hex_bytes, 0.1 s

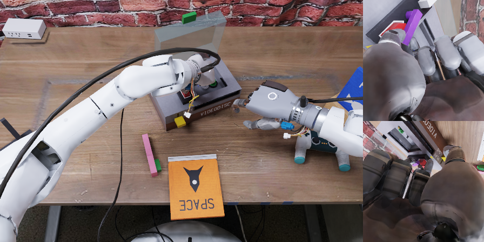R 166 717 464, -23 90 36, 56 43 -71, 28, tips -60 -146 234, -57 -181 234, -28 -145 134, -8 -148 132, 10 -153 129. L 22 754 599, -45 77 45, 70 0 71, 10, tips -63 156 216, -63 174 216, -32 146 134, -10 144 129, 6 152 117. Camera 880, 0 85 53, 100 0 0

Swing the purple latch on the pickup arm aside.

800800800800800800AF180080080080080080080080080080080080080080080080282A8018B379C712FFF800800800800800800800800800800800800800800800
